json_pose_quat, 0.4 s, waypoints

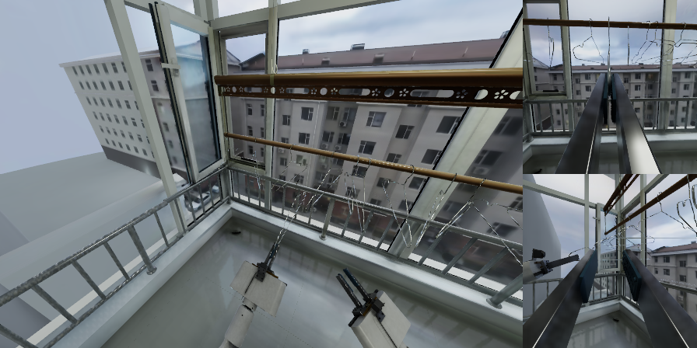R 363 -271 -30, 75 51 42, 56 -83 0, 28. L 459 -58 -17, 82 -47 33, -50 -87 -2, 2. Base. Camera 49 -1 508, 88 0 -47, 0 -100 0
{"right": {"position": [0.363, -0.271, -0.030], "rotation": [0.247, -0.514, -0.159, -0.806], "gripper": 0.028}, "left": {"position": [0.459, -0.058, -0.017], "rotation": [0.205, 0.559, -0.156, 0.788], "gripper": 0.002}, "base": [0.000, 0.000, 0.000]}

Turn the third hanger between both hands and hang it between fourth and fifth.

{"right": {"rotation": [0.248, -0.513, -0.159, -0.806]}, "left": {"position": [0.542, -0.105, 0.106], "rotation": [0.213, 0.557, -0.149, 0.789], "gripper": 0.000}}
